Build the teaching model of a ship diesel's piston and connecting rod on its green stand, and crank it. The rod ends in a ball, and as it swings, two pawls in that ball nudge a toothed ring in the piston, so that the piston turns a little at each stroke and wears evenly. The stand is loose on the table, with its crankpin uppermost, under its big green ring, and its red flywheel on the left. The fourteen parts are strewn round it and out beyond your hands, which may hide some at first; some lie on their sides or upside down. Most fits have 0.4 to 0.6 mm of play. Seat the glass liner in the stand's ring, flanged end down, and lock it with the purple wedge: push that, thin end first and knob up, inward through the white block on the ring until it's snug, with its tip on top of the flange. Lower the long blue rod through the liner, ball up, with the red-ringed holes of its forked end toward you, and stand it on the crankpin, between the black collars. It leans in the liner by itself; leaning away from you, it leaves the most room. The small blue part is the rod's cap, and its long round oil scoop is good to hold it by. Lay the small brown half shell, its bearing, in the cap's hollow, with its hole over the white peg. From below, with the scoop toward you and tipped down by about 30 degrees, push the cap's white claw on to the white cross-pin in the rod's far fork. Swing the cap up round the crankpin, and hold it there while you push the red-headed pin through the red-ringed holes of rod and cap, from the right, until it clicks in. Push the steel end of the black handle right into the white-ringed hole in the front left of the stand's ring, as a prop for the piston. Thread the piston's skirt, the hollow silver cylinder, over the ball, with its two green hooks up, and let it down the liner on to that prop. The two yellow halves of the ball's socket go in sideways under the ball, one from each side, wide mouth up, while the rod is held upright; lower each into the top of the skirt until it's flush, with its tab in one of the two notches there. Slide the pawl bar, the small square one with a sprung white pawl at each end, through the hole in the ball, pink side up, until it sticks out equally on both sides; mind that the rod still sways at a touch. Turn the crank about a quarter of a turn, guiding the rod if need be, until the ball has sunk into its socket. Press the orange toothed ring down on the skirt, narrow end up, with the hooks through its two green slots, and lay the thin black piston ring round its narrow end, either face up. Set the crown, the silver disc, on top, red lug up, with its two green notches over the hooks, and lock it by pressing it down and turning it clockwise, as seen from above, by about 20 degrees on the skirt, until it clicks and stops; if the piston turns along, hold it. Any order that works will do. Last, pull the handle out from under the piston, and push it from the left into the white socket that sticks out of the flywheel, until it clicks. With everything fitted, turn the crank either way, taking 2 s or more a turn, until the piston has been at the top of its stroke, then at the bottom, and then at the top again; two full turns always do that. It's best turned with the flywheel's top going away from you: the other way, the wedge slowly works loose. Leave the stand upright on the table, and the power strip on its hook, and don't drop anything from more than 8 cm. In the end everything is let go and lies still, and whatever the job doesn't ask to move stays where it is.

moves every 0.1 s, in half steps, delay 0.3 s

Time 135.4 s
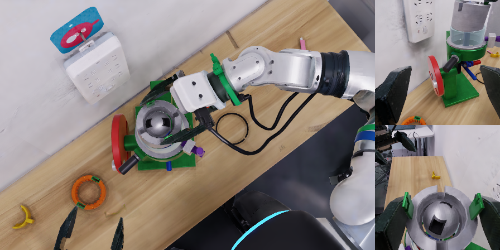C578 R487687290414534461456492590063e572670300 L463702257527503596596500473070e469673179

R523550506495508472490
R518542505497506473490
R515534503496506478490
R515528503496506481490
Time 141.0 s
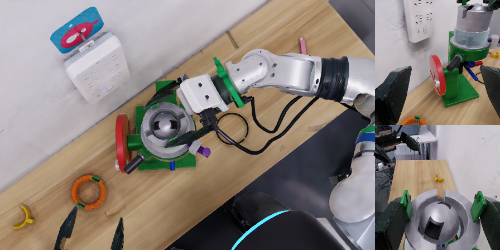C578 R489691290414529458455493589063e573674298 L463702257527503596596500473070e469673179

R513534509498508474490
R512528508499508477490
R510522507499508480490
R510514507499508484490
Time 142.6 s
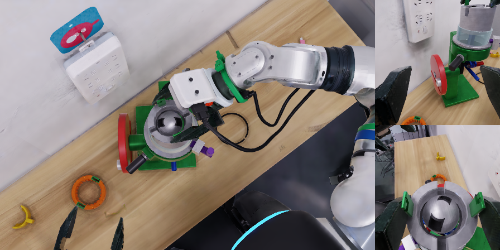C578 R492690292421550464460504592062e571667300 L463702257527503596596500473070e469673179

hold
hold
hold
R503508499502500497490
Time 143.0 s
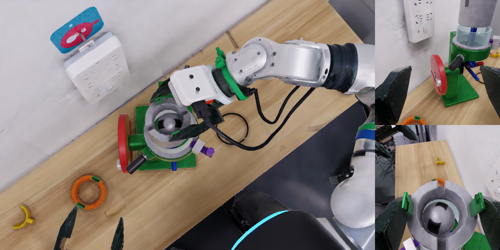C578 R491686291420548463459502591063e571665300 L463702257527503596596500473070e469673179

R504516501506500495490
R504514501505498496490
R502508501
R502508501
R500512500
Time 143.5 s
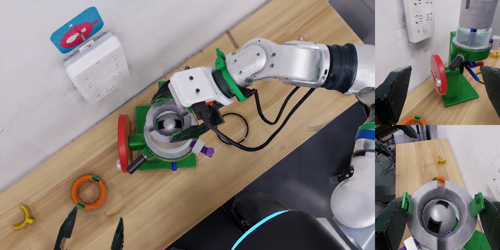C578 R492687291421548463459502591063e571665300 L463702257527503596596500473070e469673179

R500514500
R500516500
R500526500
R500538500
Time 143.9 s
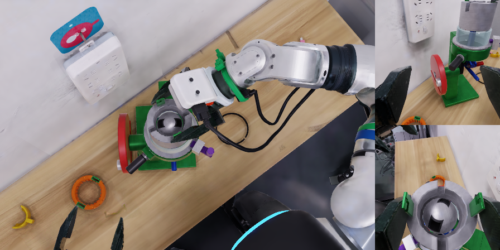C578 R492688291421549463458501591063e571666300 L463702257527503596596500473070e469673179

R502548501
R504556501500504493490
R506562502499504487490
R508560503499506484490
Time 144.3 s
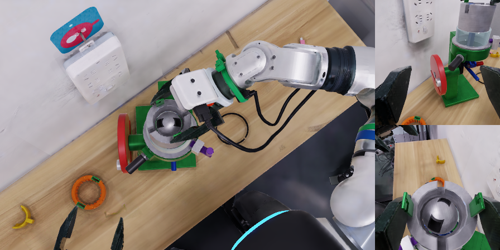C578 R491689291420546463457498590062e572667300 L463702257527503596596500473070e469673179

R511566505498506482490
R515574503495506479490
R517580504496506478490
R518580505495508475490
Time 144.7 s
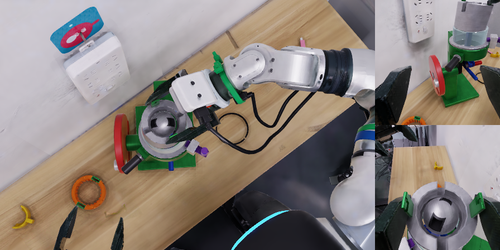C578 R489688291418542462456494590063e572669300 L463702257527503596596500473070e469673179

R521584505497508473490
R524590504495508472490
R525588505493508471490
R527588507493508468490
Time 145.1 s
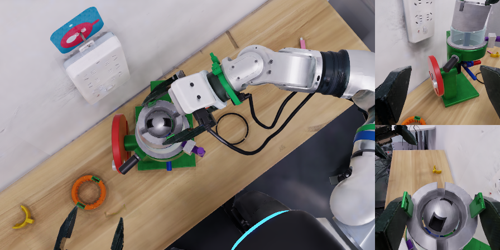C578 R488688290416539462455491589063e571670300 L463702257527503596596500473070e469673179

R528588505492508465490
R528588505492510465490
R530588506492510465490
R528588505492510465490
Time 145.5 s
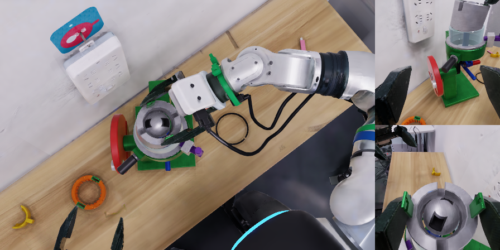C578 R488688290416537461455490589063e571670300 L463702257527503596596500473070e469673179

R528588505492508465490
R530588506492510465490
R527580507492510465490
R528572505492510465490
R528566505491510467490
R527560507492510470490
R523552506492508473490
R521546505492508473490
R518538505493508475490
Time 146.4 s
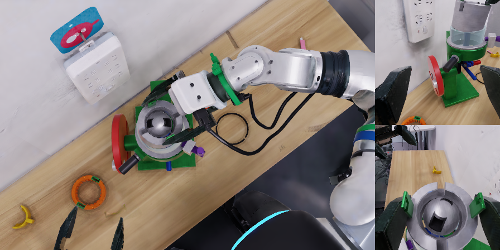C578 R488688290416539462455492589063e571670300 L463702257527503596596500473070e469673179

R515532503494508481490
R511524502494506484490
R509518501495506487490
R504512501495504489490
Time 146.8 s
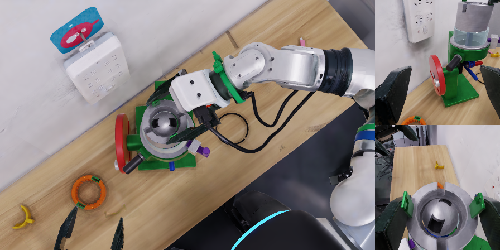C578 R490689291418543462456496590063e571668300 L463702257527503596596500473070e469673179

R504506501496504492490
R502498501497504493490
R503492499496502495490
R500484500
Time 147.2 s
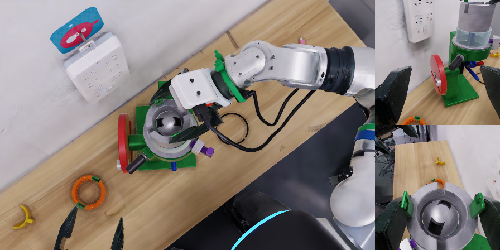C578 R491689291420546462457499590063e571667300 L463702257527503596596500473070e469673179

R498476499
R500484500
R501492498
hold
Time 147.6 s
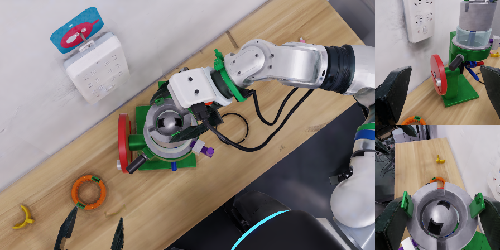C578 R491688291421548463458501591063e571666300 L463702257527503596596500473070e469673179

hold
hold
R500504500499500504490
R503512499500500507490
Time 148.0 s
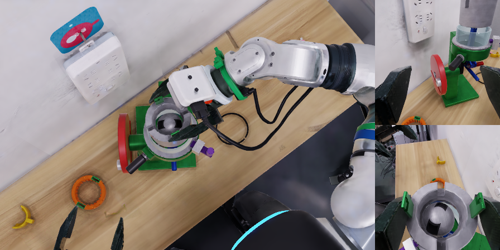C578 R491686291421548463458502591063e571666300 L463702257527503596596500473070e469673179

R503516499502500508490
R502516501504498505490
R499514502
R500516500
R500526500
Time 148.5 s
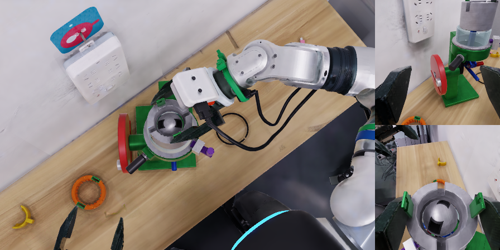C578 R492688291419545462459502591063e572667300 L463702257527503596596500473070e469673179

R500536500
R500548500
R503556499502502494490
R504564501500504490490
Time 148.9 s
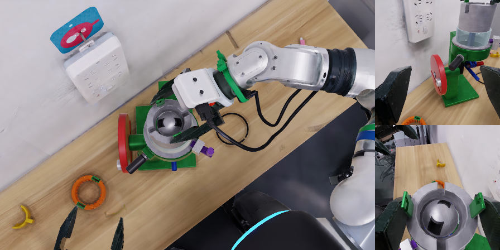C578 R491689291418543462457499590063e573669300 L463702257527503596596500473070e469673179

R507566500497504486490
R511572502498506482490
R515578503496506478490
R518582503495506475490
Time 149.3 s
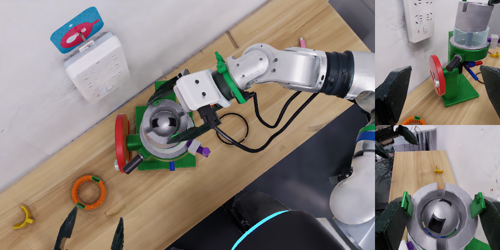C578 R490689291416537461456494589063e573671299 L463702257527503596596500473070e469673179

R519588504494506474490
R519592504495506472490
R522590503494506469490
R527592504494508467490
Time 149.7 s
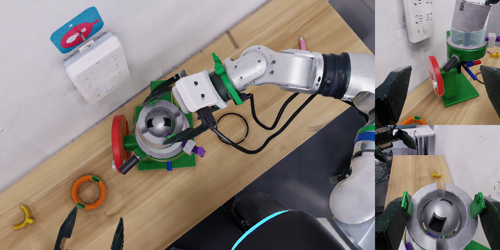C578 R488688291414534461455491589063e572672299 L463702257527503596596500473070e469673179

R528592505494508467490
R527592504494508467490
R527592504495508465490
R528592505495508465490
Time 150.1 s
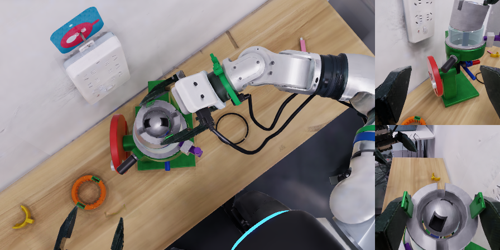C578 R487688290414532460455489589063e572673299 L463702257527503596596500473070e469673179

R527592504493508464490
R527592504493508464490
R528584505493508464490
R527576504493508464490
R528570505493508464490
R525564505492508465490
R524556504493508468490
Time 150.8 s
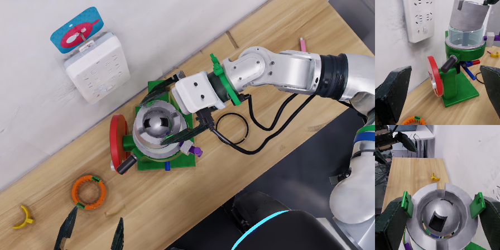C578 R488688290414532460455489589063e572672299 L463702257527503596596500473070e469673179

R519548504493508471490
R517542504495508475490
R512534504496508478490
R509526501496506481490
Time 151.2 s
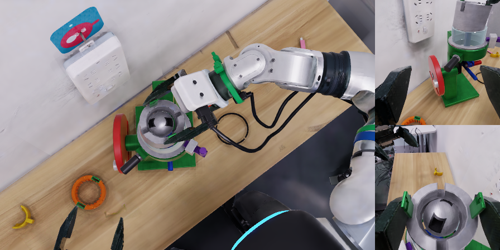C578 R489688291416537460455494589063e572671299 L463702257527503596596500473070e469673179

R507520500495506482490
R507516500496504485490
R506510502498504489490
R503504502498504492490
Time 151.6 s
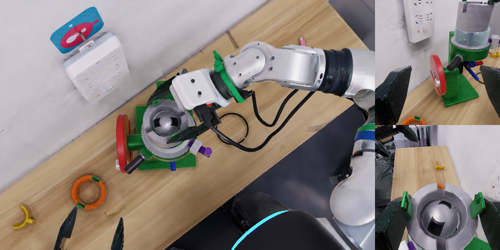C578 R490689291418543461456497590063e571669300 L463702257527503596596500473070e469673179

R502496501497502493490
R501488498
R499480497
R500486500
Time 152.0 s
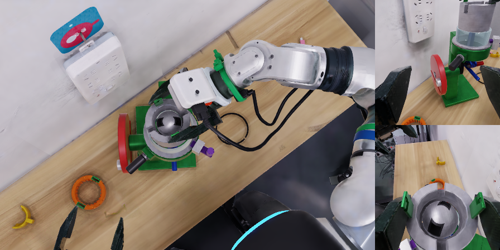C578 R491689291420547462458500591063e571668300 L463702257527503596596500473070e469673179

R500494500
hold
hold
hold
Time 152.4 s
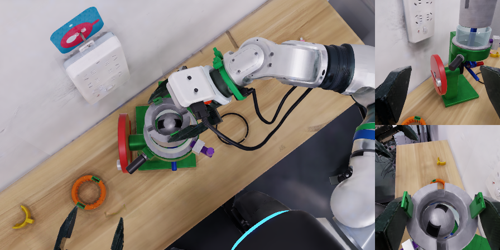C578 R491686291421547462458501591063e570667300 L463702257527503596596500473070e469673179

R502506501499502504490
R504512501499502509490
R503516499500500510490
R499512497502498508490
R498512499504500505490
R499514497
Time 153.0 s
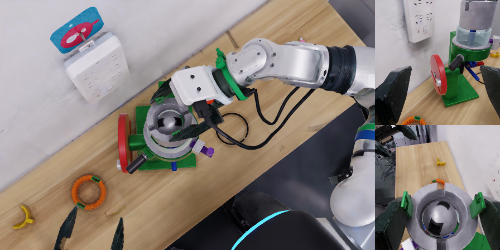C578 R491688291419545462459503591063e572668300 L463702257527503596596500473070e469673179

R499524497
R499534497
R501540498
R501536498
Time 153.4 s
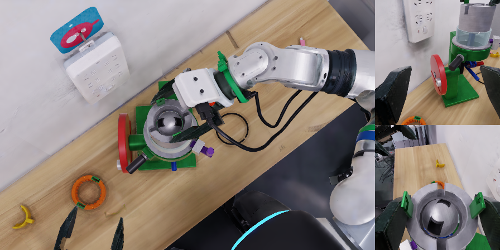C578 R491690291418543463459501591063e573670299 L463702257527503596596500473070e469673179

R501532498
R498528499
R498526499
R501524498
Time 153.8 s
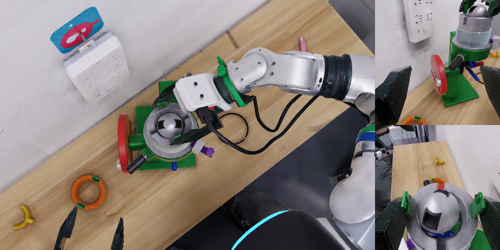C578 R491695291418543463459501591063e573673299 L463702257527503596596500473070e469673179

R501518498
R499518497
R499520497
R501516498
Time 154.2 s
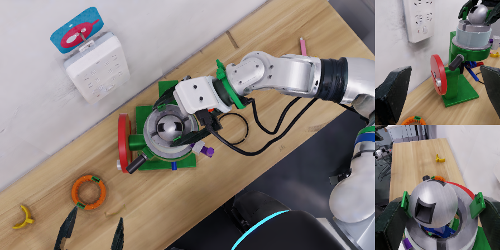C578 R491699291418543463459501591063e573674298 L463702257527503596596500473070e469673179

R501510498
R501506498
R499506497
R499506497
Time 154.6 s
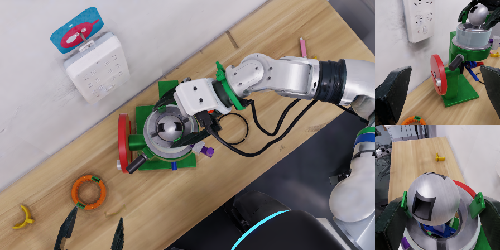C578 R491701291418543463459501591063e573675298 L463702257527503596596500473070e469673179

R501506498
hold
hold
hold
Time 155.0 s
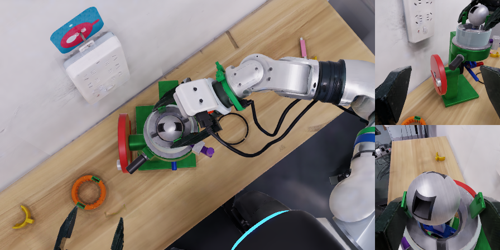C578 R491701291418543463459500591063e573675298 L463702257527503596596500473070e469673179

hold
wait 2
R500502500500498500516
R500502500500498500516
R500502500498500499512
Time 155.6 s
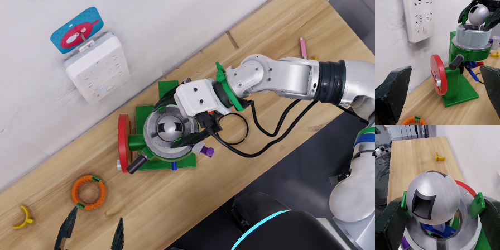C578 R491701291418543463459500591063e573676298 L463702257527503596596500473070e469673179

hold
hold
hold
hold
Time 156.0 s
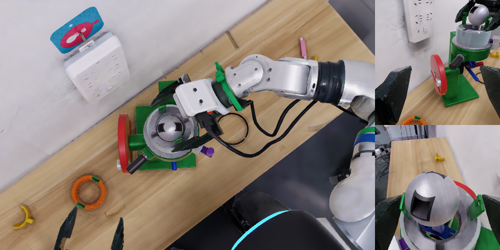C578 R491701291417542463458499591077e573676298 L463702257527503596596500473070e469673179

R509472504
R519446508
R531442512500506500460
R537452513497512501460
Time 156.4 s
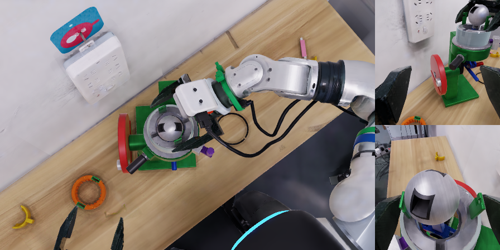C578 R491701292418543463459500591078e574675298 L463702257527503596596500473070e469673179

R546490522497526498460
R551522525493536495478
R553534525495540497491
R551532525497540501500
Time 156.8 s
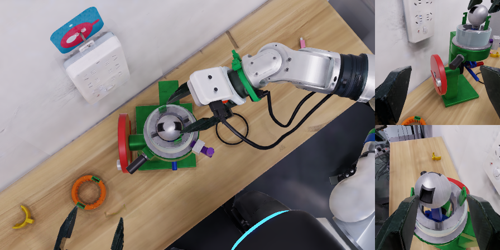C578 R498694295416545468465500594040e579669296 L463702257527503596596500473070e469673179

R549532527497540501500
R550532530497540501500
R551532532498540499500
R552534534497542498500
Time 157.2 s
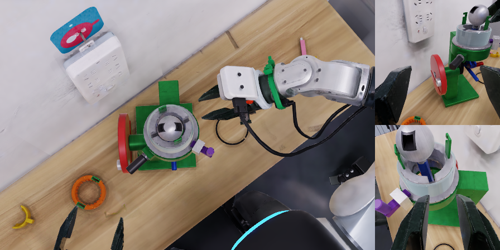C578 R509702300414549488490505599024e589665290 L463702257527503596596500473070e469673179

R552536534497542498500
R553540532497544498500
R558544533496544495500
R559544534496544495500
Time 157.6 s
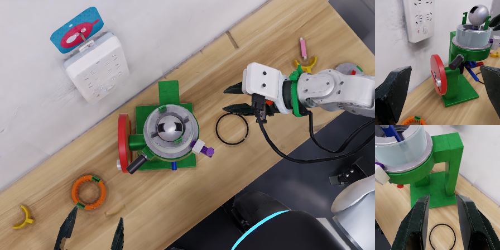C578 R519710306415552510515507599024e594661285 L463702257527503596596500473070e469673179

R564546534497544493500
R565550535496546492500
R567552534496544492500
R569554533494544491500
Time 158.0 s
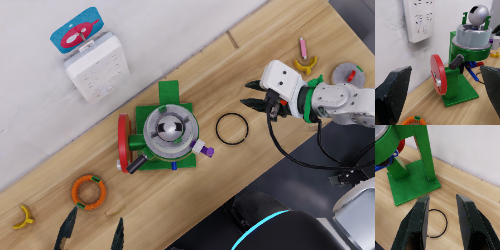C578 R529717311422554530540508591024e595659283 L463702257527503596596500473070e469673179

R572556533495546489500
R573556531495546489500
R573556531495546489500
R576556531494544488500
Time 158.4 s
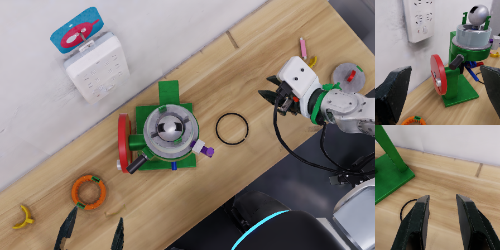C578 R537724316432558546560508579024e597662282 L463702257527503596596500473070e469673179

R577556529494544488500
R580556528494544488500
R555540516494530491500
R553534515497528491500
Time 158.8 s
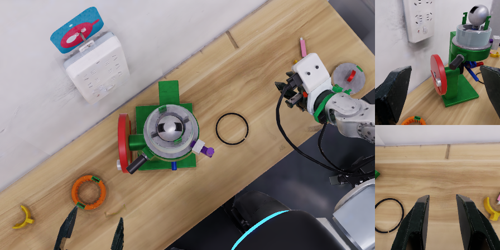C578 R549734323451562562582507557024e598669280 L463702257527503596596500473070e469673179

R549532514496526492500
R550536515496526492500
R536524511497518493500e502520489
R532522507497514493500e502518489
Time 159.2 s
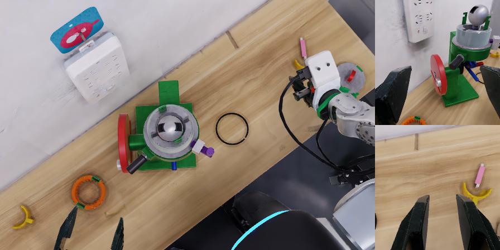C578 R557740326466565568591505540024e598674279 L463702257527503596596500473070e469673179

R530518506497514493500
R532516507498512492500
R525514505499510494500
R524514504499510494500
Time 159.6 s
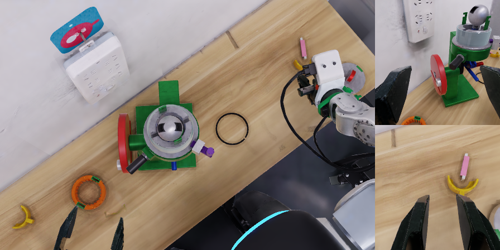C578 R562745329476567571596504529024e598678278 L463702257527503596596500473070e469673179

R524514504498510496500
R524514504496510495500
R522514503496510495500
R517512500498506496500
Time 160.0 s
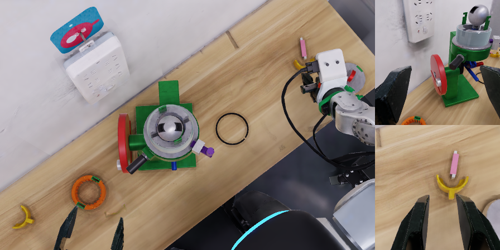C578 R565746330481567572597503523024e597680277 L463702257527503596596500473070e469673179

R514508497
R512504496
R509504497
R509504497
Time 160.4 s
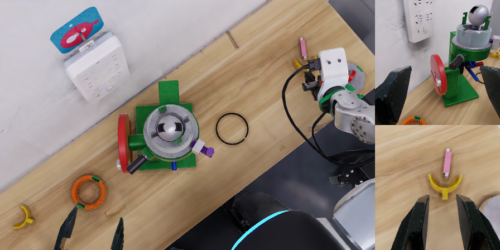C578 R567748331485568572598502519024e597681278 L463702257527503596596500473070e469673179

R509504497
R508504496
R508502496
R505502496
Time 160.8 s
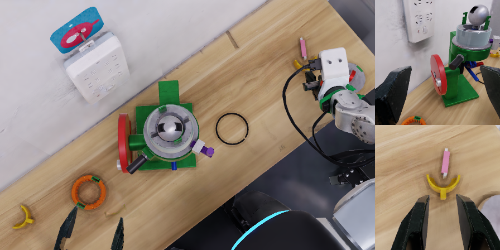C578 R567748331486568572598502518024e597681277 L463702257527503596596500473070e469673179

hold
hold
hold
Re506520477
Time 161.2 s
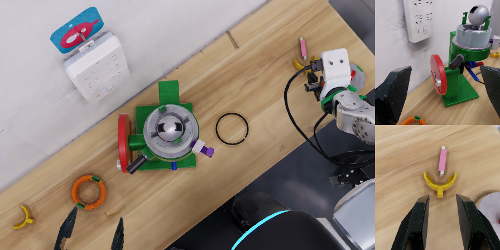C578 R569748331486568572598501518024e597681277 L463702257527503596596500473070e469673179

Re506540456
R497494508e503554443
R499484516507498497500e491556445
R507492507e484560443
R517502497499504494500e473564440
